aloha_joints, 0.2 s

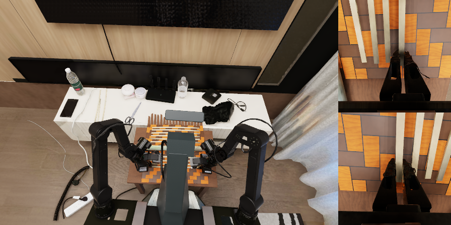R joints 39 100 -25 -18 -3 -59, 185 -134 28, -2 37 -93, 100 8 0, 7. L joints -39 97 -19 -24 -1 56, 173 143 31, 1 -38 -92, -100 -2 -1, 7. Camera -147 26 1049, 56 3 -83, 6 -100 1
[-0.683, 1.688, -0.336, -0.422, -0.011, 0.970, 0.07, 0.684, 1.741, -0.445, -0.315, -0.048, -1.035, 0.07]

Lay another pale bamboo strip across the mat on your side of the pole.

[-0.677, 1.702, -0.330, -0.440, -0.018, 0.975, 0.00, 0.683, 1.751, -0.440, -0.330, -0.043, -1.038, 0.00]
